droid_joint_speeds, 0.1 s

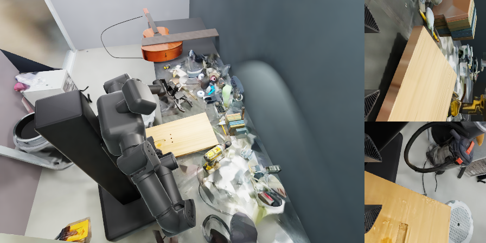R joints -30 -63 85 -157 -20 51 23, 46 8 100, -28 63 -73, 95 27 -12, 59. L joints -16 39 -16 -51 24 -25 -76, 440 292 48, 32 -88 -35, -94 -34 0, 77. Camera 68 -577 1203, 20 55 -81, 94 -34 0

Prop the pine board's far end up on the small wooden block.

done
